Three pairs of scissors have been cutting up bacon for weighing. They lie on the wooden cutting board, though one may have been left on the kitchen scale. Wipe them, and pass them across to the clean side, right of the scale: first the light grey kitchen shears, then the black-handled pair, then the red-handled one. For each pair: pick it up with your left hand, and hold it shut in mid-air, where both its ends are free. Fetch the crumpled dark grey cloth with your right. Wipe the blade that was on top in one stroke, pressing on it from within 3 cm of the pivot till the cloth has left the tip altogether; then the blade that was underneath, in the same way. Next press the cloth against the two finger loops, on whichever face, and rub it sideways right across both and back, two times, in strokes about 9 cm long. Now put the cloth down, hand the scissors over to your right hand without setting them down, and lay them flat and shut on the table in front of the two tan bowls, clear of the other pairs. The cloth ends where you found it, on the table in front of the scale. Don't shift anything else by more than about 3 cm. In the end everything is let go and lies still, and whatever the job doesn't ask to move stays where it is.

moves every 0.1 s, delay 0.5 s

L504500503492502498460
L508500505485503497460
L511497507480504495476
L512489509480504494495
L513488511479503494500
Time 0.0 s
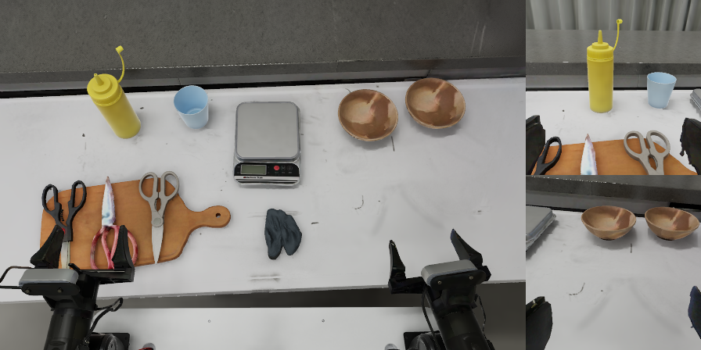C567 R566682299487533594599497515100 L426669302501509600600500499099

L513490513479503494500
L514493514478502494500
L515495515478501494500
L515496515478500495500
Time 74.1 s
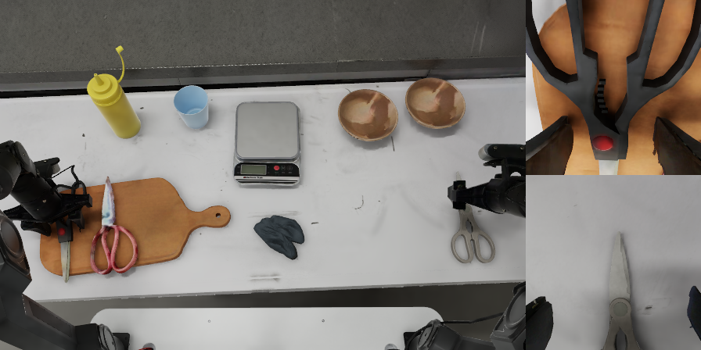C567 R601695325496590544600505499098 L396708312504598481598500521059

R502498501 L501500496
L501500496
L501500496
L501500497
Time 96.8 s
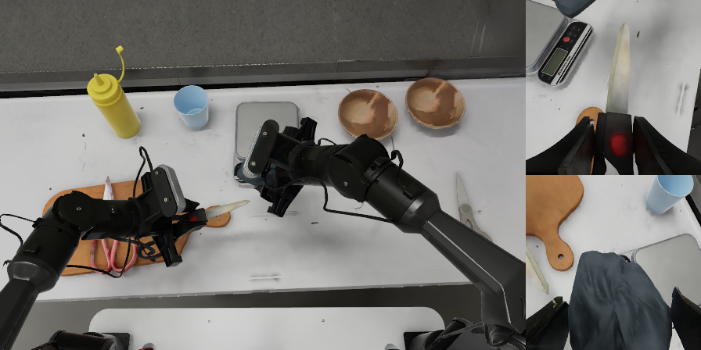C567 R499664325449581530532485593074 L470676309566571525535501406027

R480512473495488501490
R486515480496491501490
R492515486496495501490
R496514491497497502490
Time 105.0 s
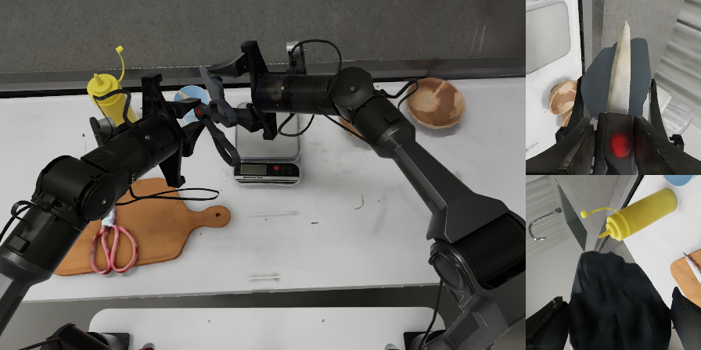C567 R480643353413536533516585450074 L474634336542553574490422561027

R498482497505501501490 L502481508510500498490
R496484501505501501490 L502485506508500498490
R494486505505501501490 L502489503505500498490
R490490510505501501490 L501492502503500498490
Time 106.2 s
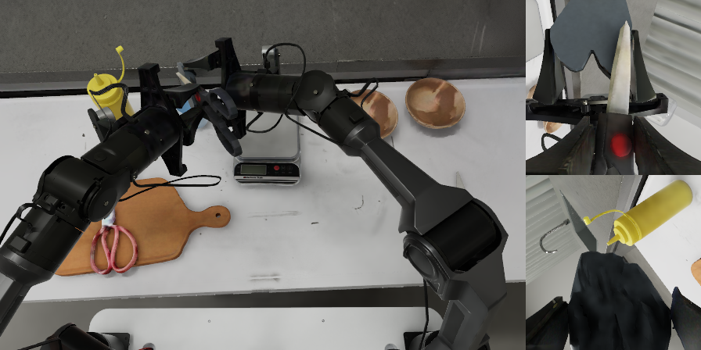C567 R468646358414535538507581442074 L475629339543543579489416552027

R491481505506499501490
R492479506506500502490
R493477507506500502490
R496476504506500502490
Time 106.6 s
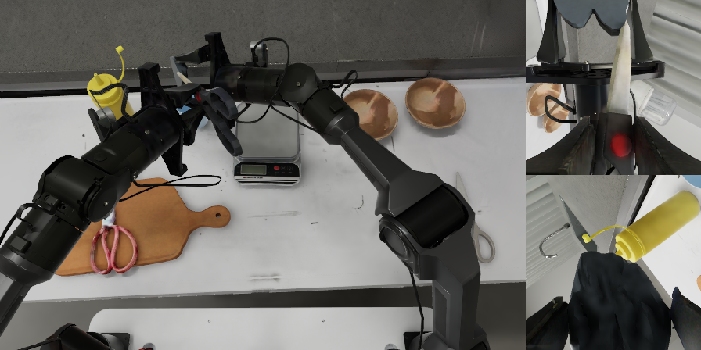C567 R463651365414535538507581442074 L475629339543543579489415552027

R497475503506500502490
R497473503507500502490
R497472503507501503490
R497472504507501503490
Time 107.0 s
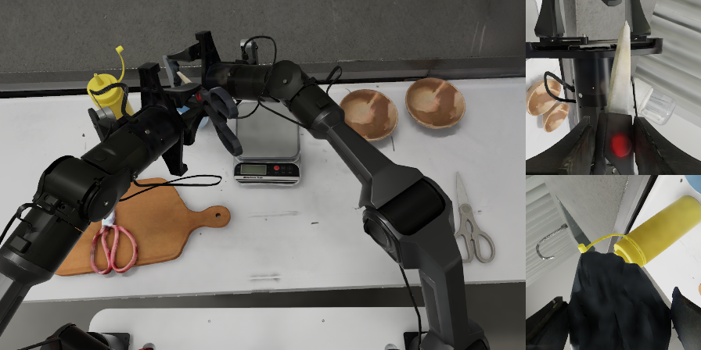C567 R459654368414535537508581442074 L475629339543543579488415552027

R498472504506501503490
R498470504506501502490
R500469501507501502490
R501467499507501502490
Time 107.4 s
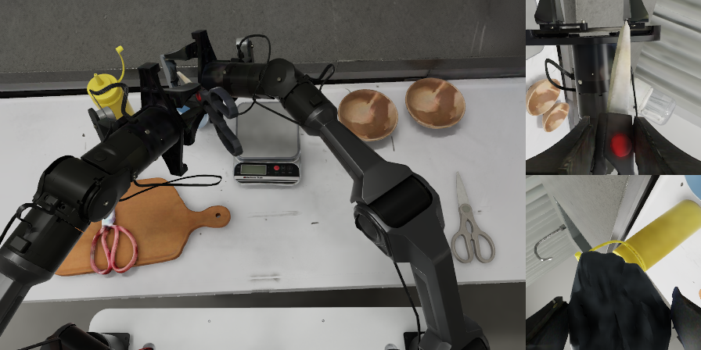C567 R457657370414536537509580441074 L475629339543543579488415552027

R501466498507501503490
R502466498507501503490
R502466498507501503490
R502465498507501503490
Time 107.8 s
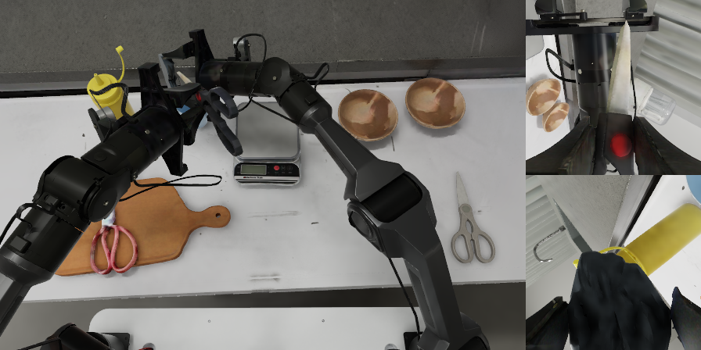C567 R456659373414536537509580441074 L475629339543543579488415552027

R502468499507501503490
R501474499506501503490
R501484500504501502490
R501495502
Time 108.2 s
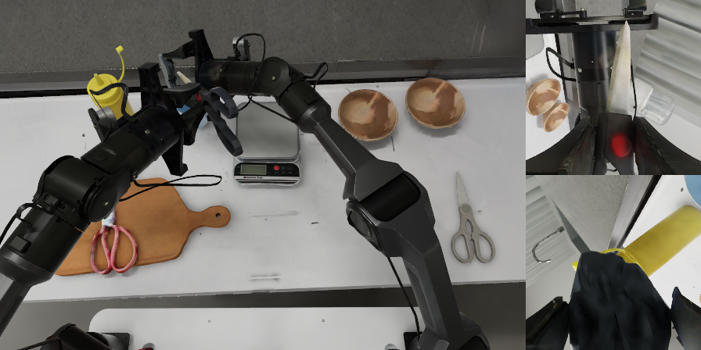C567 R455659373414537536509580441074 L475629339543543579488415552027

R500501502
R500502501
R500502501
R500503501
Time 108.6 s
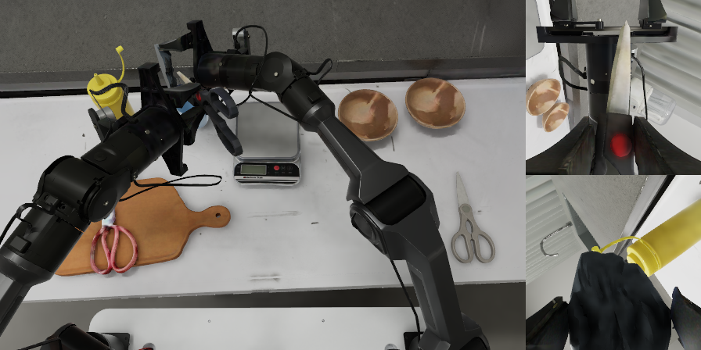C567 R456651372414533538507583445074 L475629339543543579488415552027

R500503500
R500503500
R500503500
R500503500
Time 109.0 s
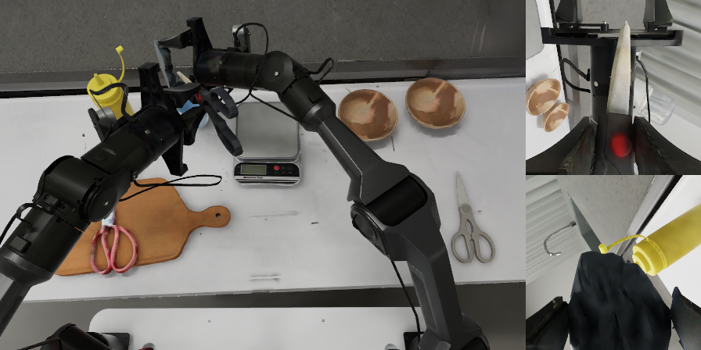C567 R456650372414532539507584447074 L475629339543543579488415552027

R500502500
hold
hold
hold
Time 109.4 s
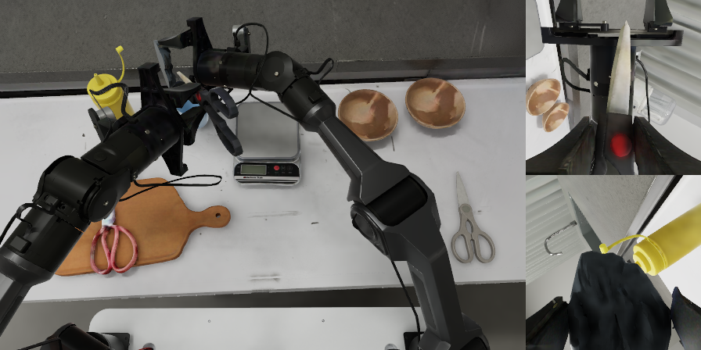C567 R456650372414531539506584446074 L475629339543543579488415552027

R514506498495500499490
R528510496491499499490
R537511495489498499490
R539499487489498499490
R535490476489498499490
R531485467489497500490
R519488473491497501490
R518490473492497500490
R519491470491497499490
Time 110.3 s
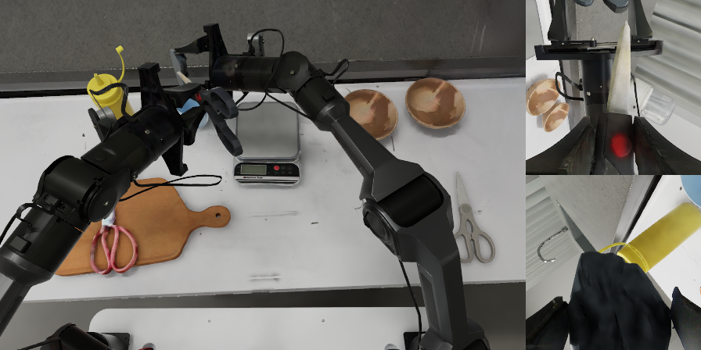C567 R462654372414536537507579439074 L475629339543543579488415552027

R522490464490497499490
R516494472492498499490
R516495472494498498490
R518497469494498497490
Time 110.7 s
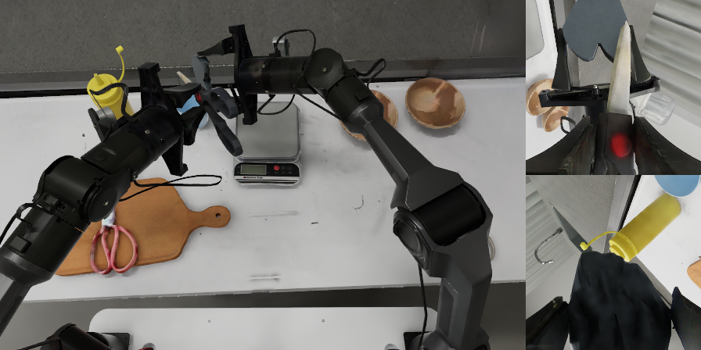C567 R474649364414540533508574433074 L475629339543543579488415552027

R521496464493498497490
R515499473493498497490
R514500473494498497490
R515502471494499496490
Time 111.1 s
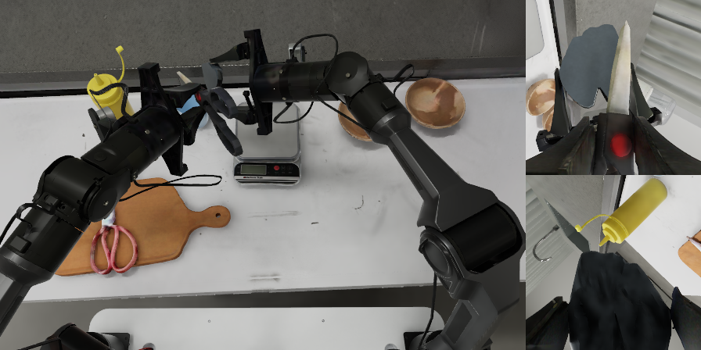C567 R479643356414541531508570429074 L475629339543543579488415552027

R518502466494499495490
R513505475494499496490
R512506474495499496490
R513507472495500496490
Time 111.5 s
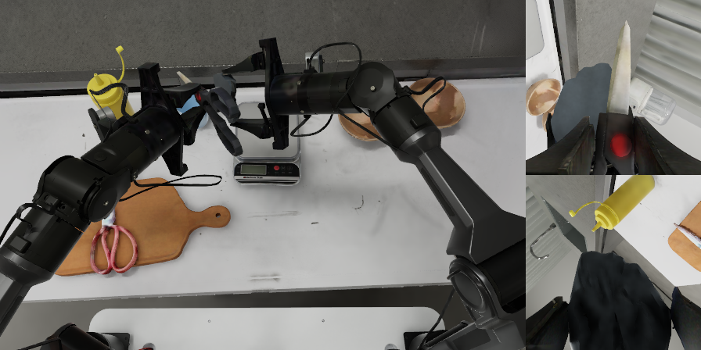C567 R486637345415543530509569428074 L475629339543543579488415552027

R514506466495500495490
R509508477495500495490
R502509478495500496490
R498509476496501496490
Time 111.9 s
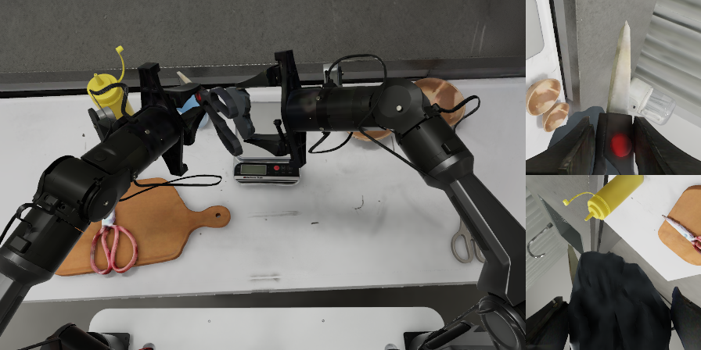C567 R491631335416544531510569428074 L475629339543543579488415552027

R493512482495501496490
R487512493496502496490
R484515502495503496490
R483515506496503497490
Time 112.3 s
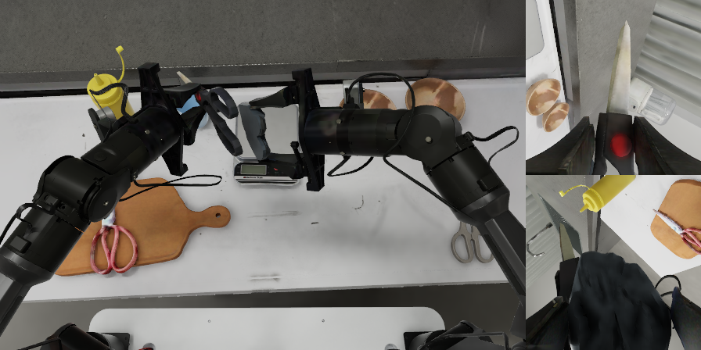C567 R496627325417546532511570429074 L475629339543543579488415552027

R485502515502504499490
R488490525508504501490
R488480530513504503490
R487476531515504503490
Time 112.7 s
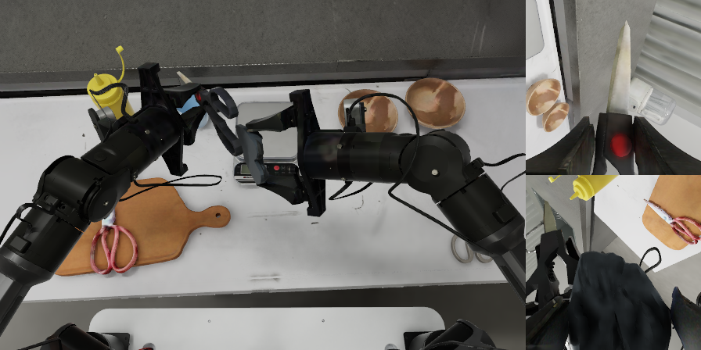C567 R495625315418547531513570429074 L475629339543543579488415552027

R487476532515504503490
R487476533515504503490
R486476533516504504490
R486475533517504503490
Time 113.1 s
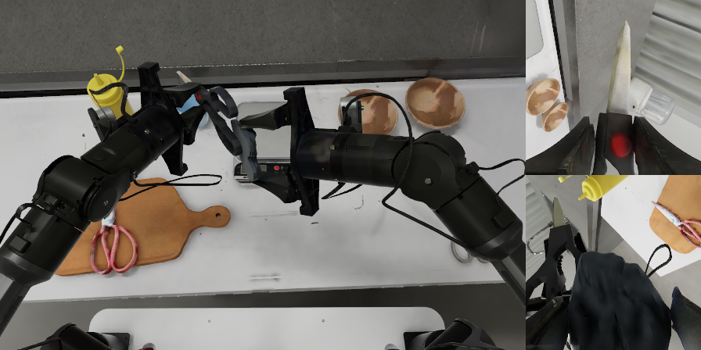C567 R494621317418544537510574434074 L475628339543543580488415552027

R487486527512503500490
R486497520506502497490
R487519510496501494490
R489535503488501493490
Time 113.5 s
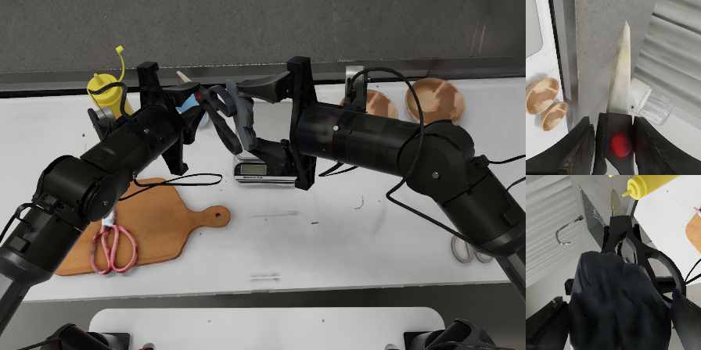C567 R493609322417532546504585448074 L475628339543543580487416552027

R490547497482501493490
R490554492479500492490
R489557489478500491490
R489558488479499491490
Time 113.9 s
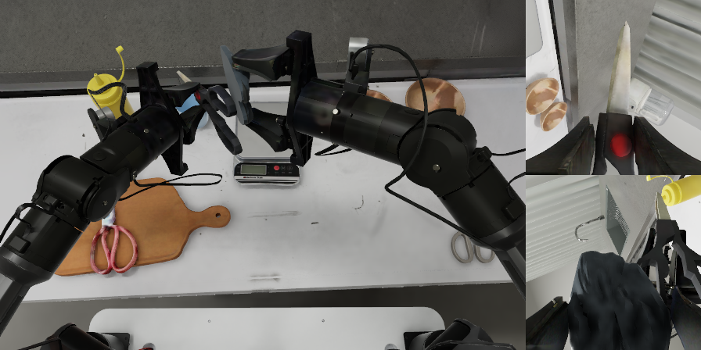C567 R492601326418525552503592460074 L475628339543543580487416552027

R490558487479499491490
R491558486479499491490
R490546492484500494490
R490532499490502497490
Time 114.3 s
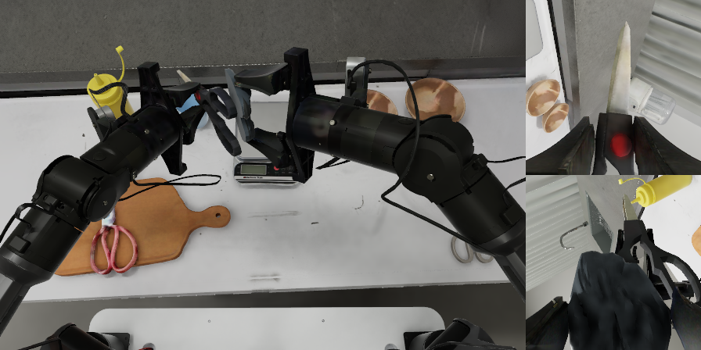C567 R492609323420535549506585448074 L475628339543543580489415551027

R489510511500503499490
R488494520508503501490
R487482526514503501490
R486473531517503503490
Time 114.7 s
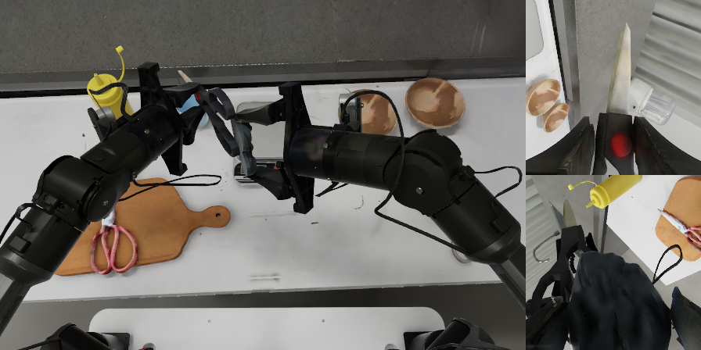C567 R493621316422548540510572432074 L475629339543543579489415552027

R485468533519503504490
R485470534519503504490
R485471535519504503490
R485471535519504503490
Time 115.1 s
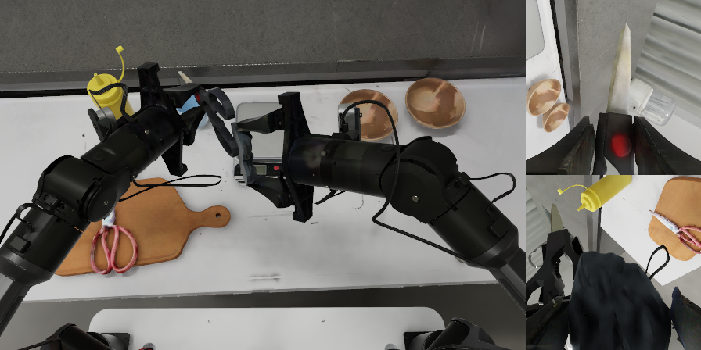C567 R493622316423549541509572432074 L475629339543543579488416552027

R485483529514503499490
R485495523509502496490
R487516512499502495490
R488533503491502494490
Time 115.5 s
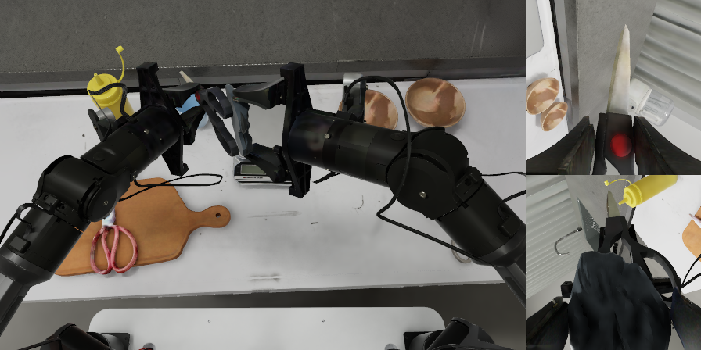C567 R492609321421536550504584447074 L475629339543543580486416553027

R488545498485502494490
R489552493481501493490
R488555491480501492490
R488555490480500492490
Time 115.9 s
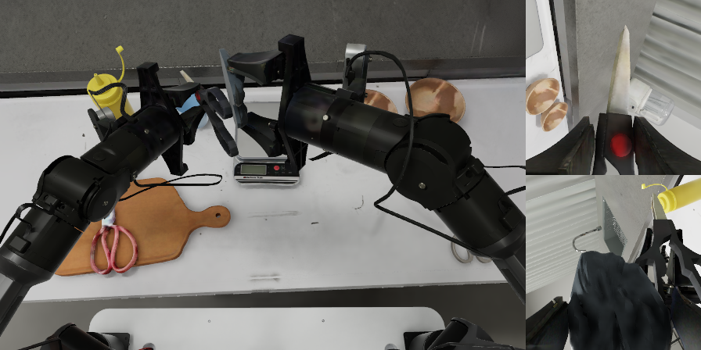C567 R491602325422528556503591459074 L475629339543543580487416552027

R489554490481500492490
R489551492483500492490
R489544495486500493490
R490535499490501495490
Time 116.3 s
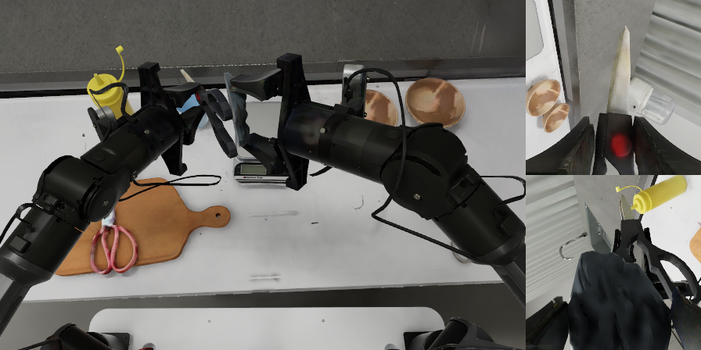C567 R491609321424538553505584446074 L475629339543543580489415552027

R490530501492501496490
R494526506494500496490
R497523510496500496490
R499521513498500496490
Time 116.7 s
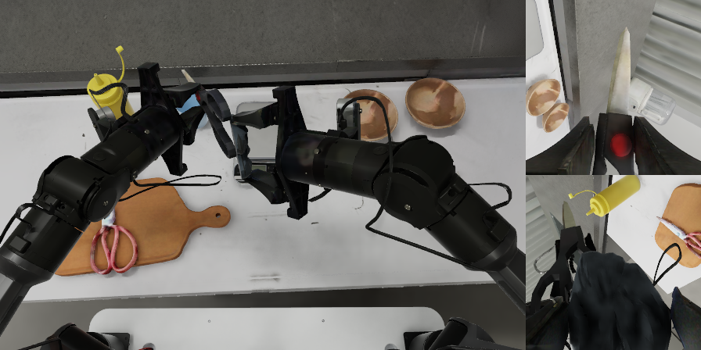C567 R492621315427551544509572431074 L475629339543543579489415552027

R500520514499500496490
R502519516499501496490
R503518517499501496490
R503518517499501496490
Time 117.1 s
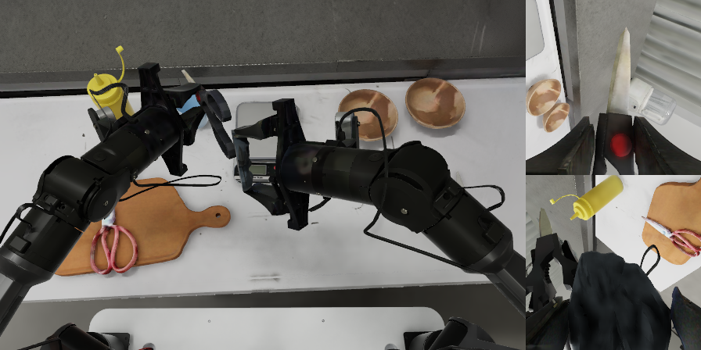C567 R492625313427555541509567427074 L475629339543543579489415552027

R501518516499501496490
R499518514499502496490
R497518513498502496490
R496517513498502496490
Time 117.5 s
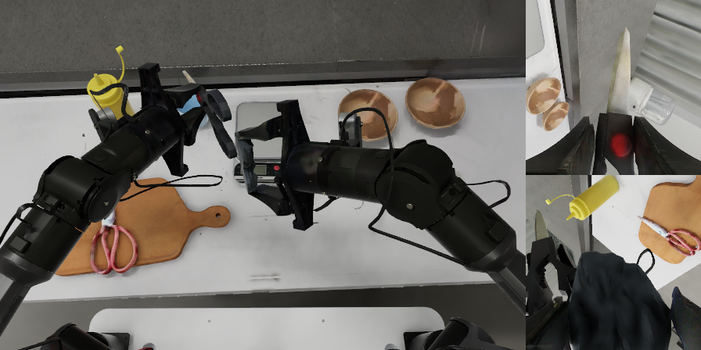C567 R493626313426555539510567426074 L475629339543543579488416552027

R496517514498502496490
R496517514498502496490
R497516513499502496490
R498511510499501497490
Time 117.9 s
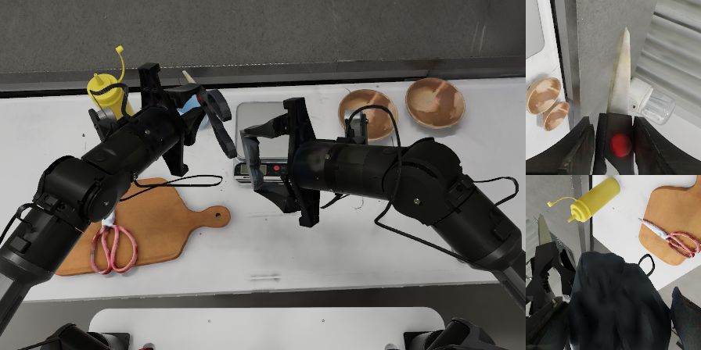C567 R495626314426555539511567427074 L475629339543543579488416552027

R499504506
R499500503
R499498501
R500497500
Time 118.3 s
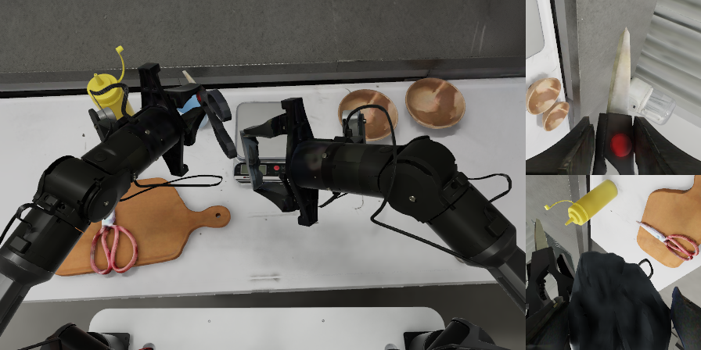C567 R495628315428557539512566426074 L475629339543543579488416552027

R500498500
hold
hold
hold
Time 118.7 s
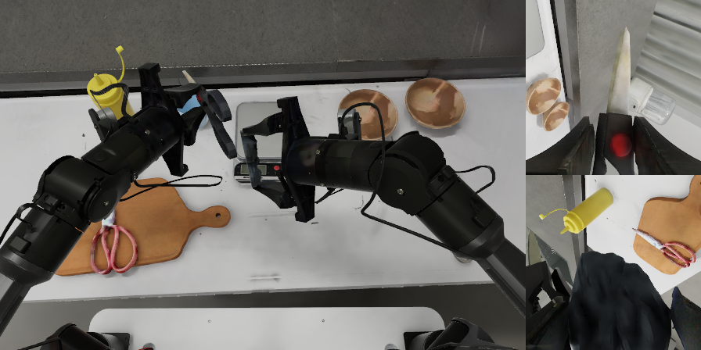C567 R494631317429559539512565425074 L475629339543543579488416552027

hold
R507511505506497496490 L499500500
R514523510511494492490
R516534509514491488490 L499501499
R513538504515490487490 L498501499500501500490
R510539499515489487490 L498501499
R509540497515488486490 L498501499
R508542495514487486490 L497502499
R507543493514487485490 L497502499
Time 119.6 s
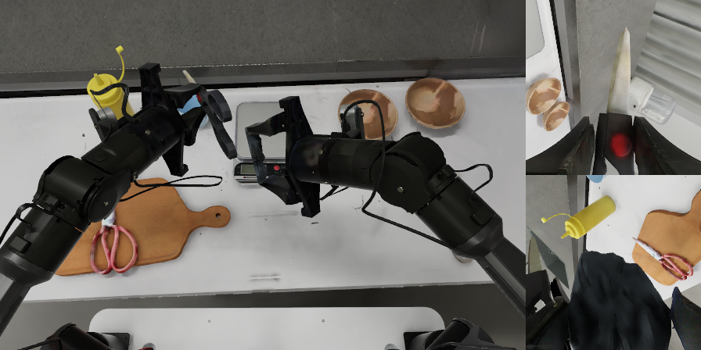C567 R497635320431560541519569431074 L475629339543543579488415552027

R504529494510490490490 L497502499
R504529493510490490490 L497501499499501500490
R505533492511489488490 L498500499
R506539489512487486490 L498500499
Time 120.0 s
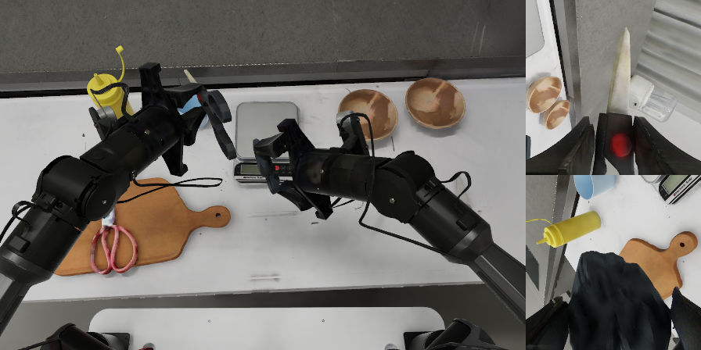C567 R500647320434563542535575444074 L476629339544543579489415552027

R507541489513485485490 L499501498
R507539490514485485490 L499501499
R507538490514485486490 L499502499499501500490
R506537491514485486490 L499503499
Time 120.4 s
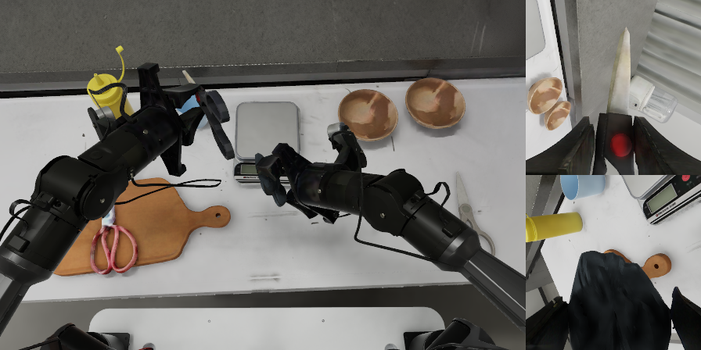C567 R501658319437565542551575459074 L475629339544543579489415552027

R506536492514484485490 L499503498
R506533493514484485490 L499502498
R506531494515484486490 L499501499500501500490
R505529494515484486490
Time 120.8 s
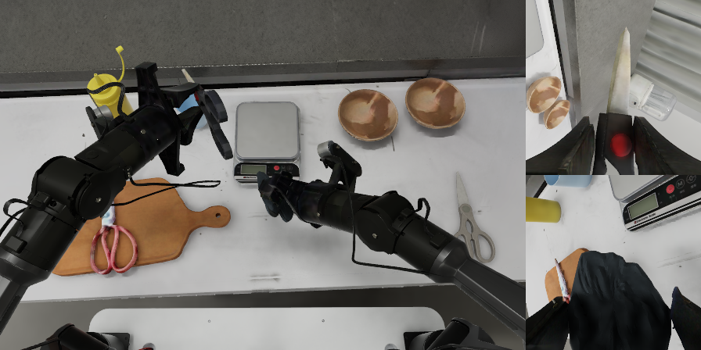C567 R503671316441568543567571480074 L475628339545542579489415552027

R504528495515484486490 L499501500
R503526495515484487490
R503524496516484487490 L499500500500501499490
R502523496516484488490
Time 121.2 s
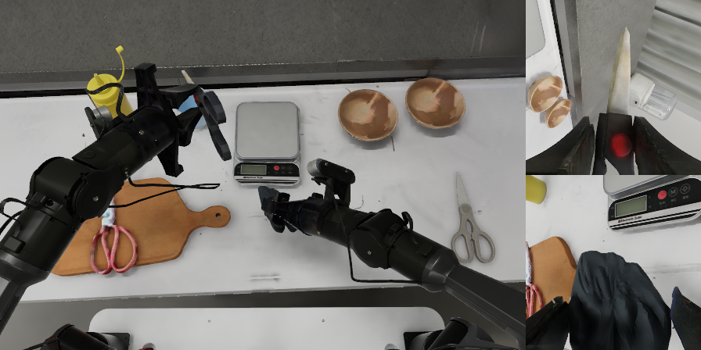C567 R505681313443569544578562503074 L474629339546543578490415552027

R502522496516484488490
R501521496516483488490
R500520496516483488490
R499520496515483489490
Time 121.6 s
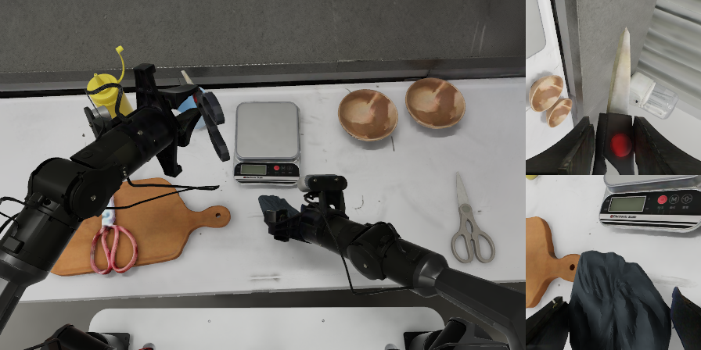C567 R506688312444569546583550526074 L474629339546542578490415552027

R498521495516483489490
R497522494515484491490
R497522494513485492490
R497519493511487494490
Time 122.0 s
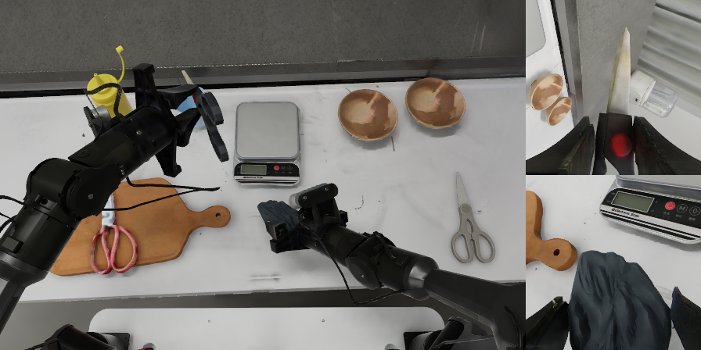C567 R507695312444567549581533548074 L474629339547542577490415552027

R498513493507490496490
R499511493504493498490
R499510493502495499490
R500511493502496499490
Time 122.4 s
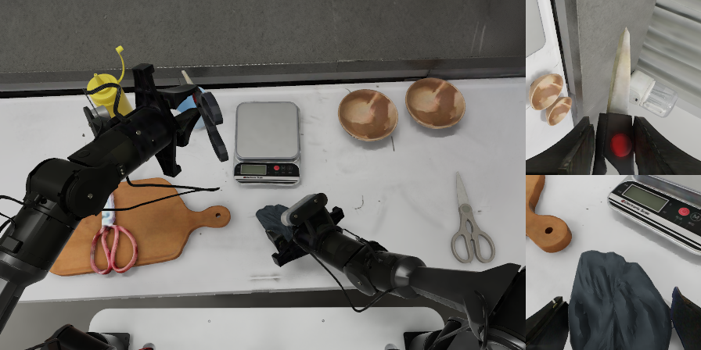C567 R507701312443565550575515565074 L474629339547542577490415552027

R501511493501496499490
R501511493501496499490
R500511493501496499490
R501508494
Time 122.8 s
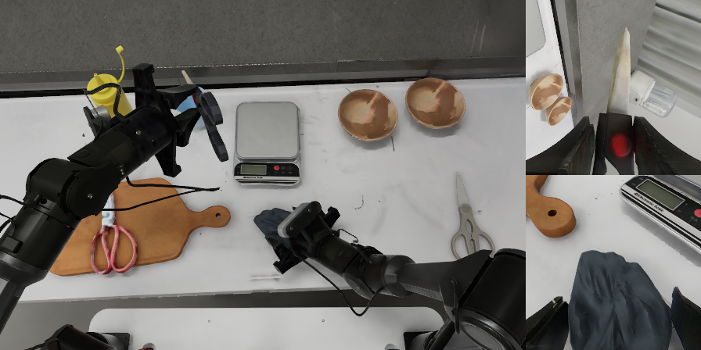C567 R506705311441563550569507572074 L474629339547542577490415552027

R501505494
R501503494
R501502494
R501502494
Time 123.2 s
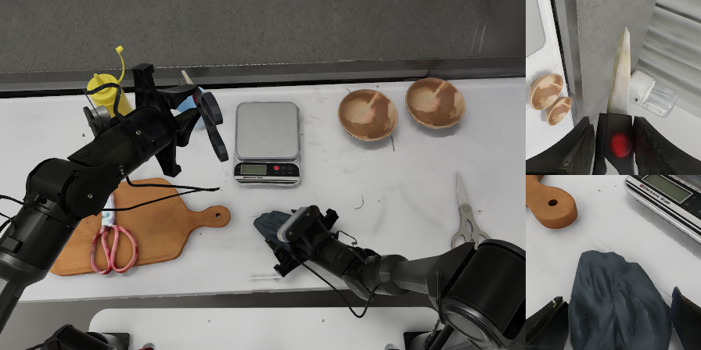C567 R506708311440563550567505574074 L474629339547542577490415552027

R501503494
R501502495
R500501497
hold
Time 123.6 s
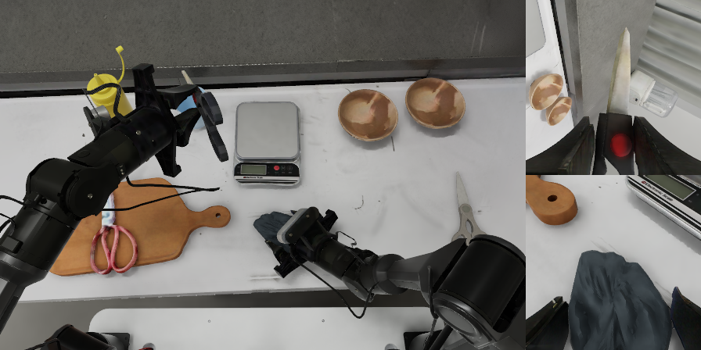C567 R506709311440562550567505574074 L474629339547542577490415552027

hold
hold
R500500499500501500526
R500500499500500500526
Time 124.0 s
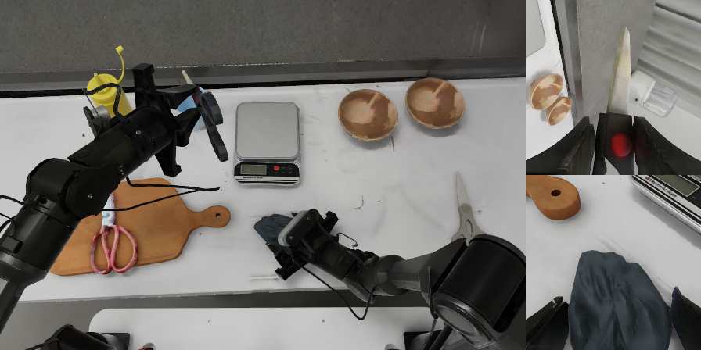C567 R506710310440563549566504575074 L474629339547542577490415552027

R501500500500501500521
hold
R502490500
R501478501
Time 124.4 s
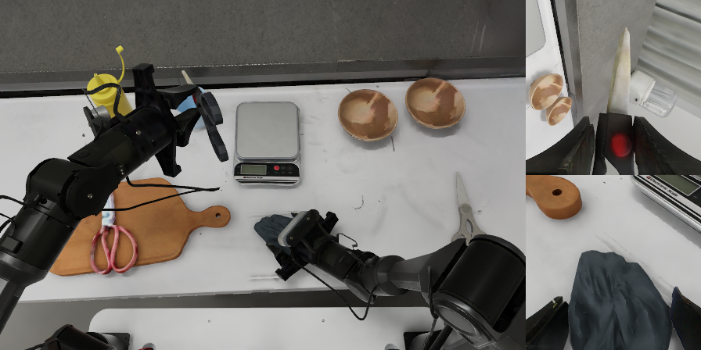C567 R506710310439563549565505575076 L474629339547542577490415552027

R500461502496504501500
R499449503492507503500
R499449502486510505500
R501455498483511507500
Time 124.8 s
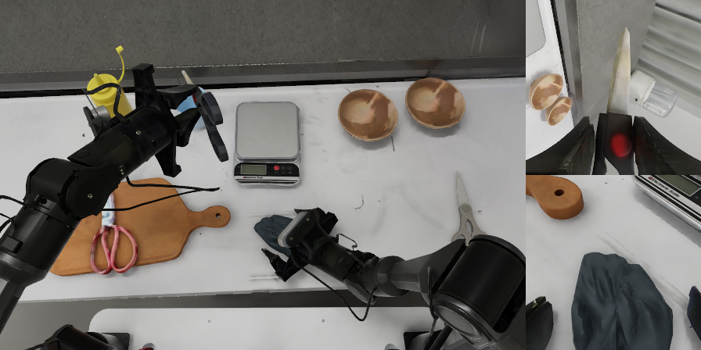C567 R506710309439562549566505575098 L474629339547542577490415552027

R502461494480511507500
R504463494479511508500
R504463493479510509500
R503463490479509510500
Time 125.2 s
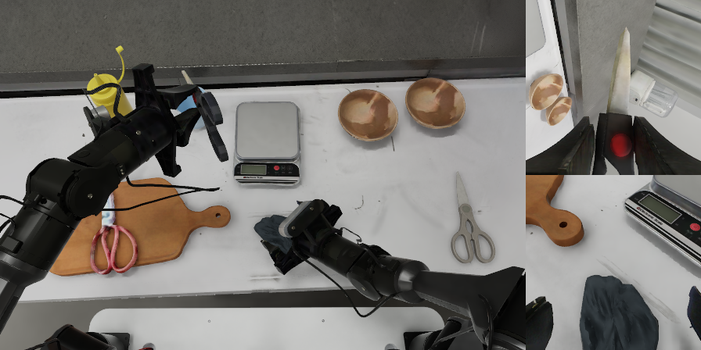C567 R506697311440563550569509572098 L474629339547542577490415552027

R501462488479507510500
R501461487479506511500
R499461486478505512500
R497461485478504513500
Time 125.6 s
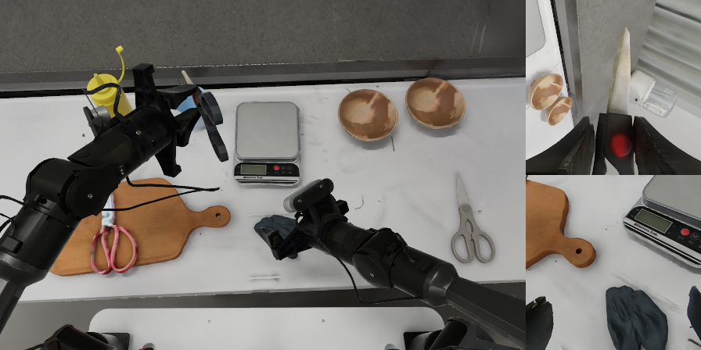C567 R506683310441567545576529558098 L474629339547542577490415552027

R495460484478502514500
R493460484478502515500
R491459485478501517500
R489459486478500518500
